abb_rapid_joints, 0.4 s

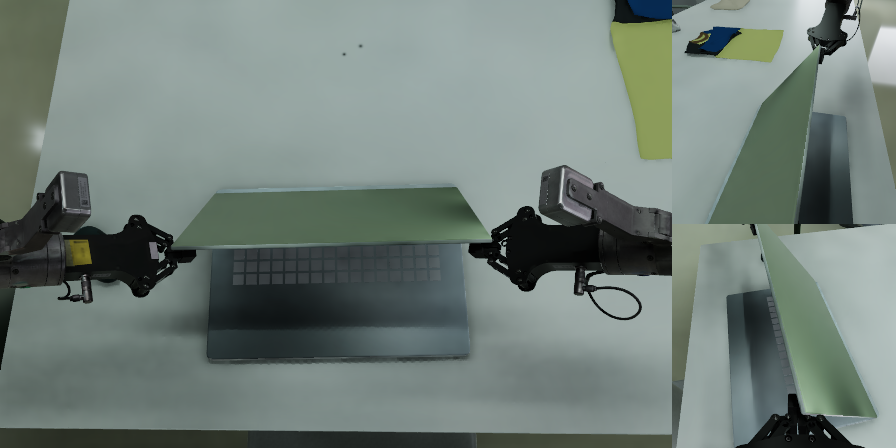R joints 86 79 -109 -113 58 5 39, 350 -129 184, 14 82 -56, 98 -18 -1, 0. L joints -90 89 112 -111 -56 3 -47, 341 210 179, 22 -80 -56, -96 -27 1, 0. Camera 138 4 864, 33 4 -94, 3 -100 -4
T_ROB_R: MoveAbsJ [86.3,78.6,-109.1,-112.9,58.5,5.2,39.4], vmax, fine, tool0;
T_ROB_R: g_MoveTo 0.0;
T_ROB_L: MoveAbsJ [-89.7,89.5,112.1,-111.4,-55.7,2.9,-47.0], vmax, fine, tool0;
T_ROB_L: g_MoveTo 0.0;

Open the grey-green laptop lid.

T_ROB_R: MoveAbsJ [81.5,77.9,-102.5,-110.4,60.7,4.3,39.0], vmax, fine, tool0;
T_ROB_L: MoveAbsJ [-90.4,88.1,111.3,-109.0,-59.6,1.9,-46.3], vmax, fine, tool0;
